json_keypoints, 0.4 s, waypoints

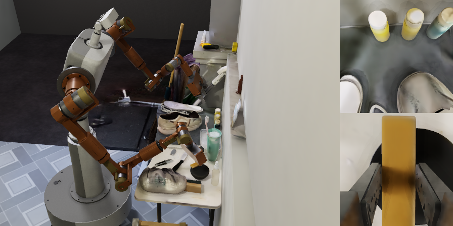R 520 -202 77, 31 23 -92, 61 -79 1, 22. L 533 263 174, 53 -4 -85, -6 -100 1, 84. Camera 519 -1561 1300, -9 82 -56, 99 10 0
{"right": {"points": [483.2, -228.9, 187.8, 507.1, -185.3, 76.6, 532.8, -218.6, 77.0]}, "left": {"points": [469.9, 267.2, 276.2, 529.9, 210.6, 174.7, 536.6, 314.4, 174.1]}}

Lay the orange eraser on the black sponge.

{"right": {"points": [483.7, -228.6, 176.2, 513.6, -193.7, 64.9, 525.9, -210.0, 65.0]}, "left": {"points": [465.7, 281.2, 287.8, 525.0, 224.3, 186.1, 532.8, 328.0, 185.7]}}
